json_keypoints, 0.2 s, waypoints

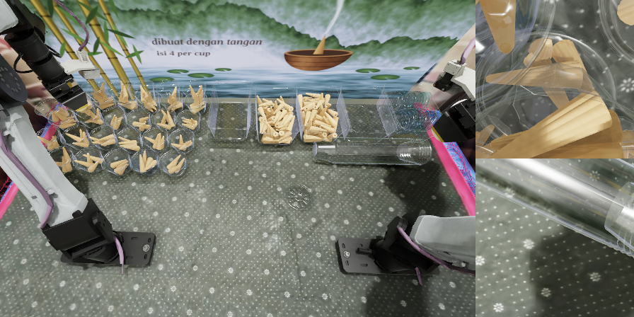R 211 -395 193, 23 11 -97, 44 -90 0, 19. L 375 491 106, 0 0 -100, -67 -74 0, 68. Camera -81 4 552, 52 3 -85, 3 -100 -2
{"right": {"points": [183.1, -408.4, 308.7, 202.0, -377.5, 192.6, 219.1, -412.6, 192.7]}, "left": {"points": [375.2, 490.8, 226.3, 345.2, 457.9, 106.4, 404.4, 523.4, 106.2]}}

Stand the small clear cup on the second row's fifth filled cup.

{"right": {"points": [183.0, -408.3, 308.5, 201.7, -377.1, 192.5, 219.2, -412.8, 192.5]}, "left": {"points": [374.2, 492.1, 221.9, 344.7, 459.7, 102.1, 402.6, 524.2, 101.8]}}
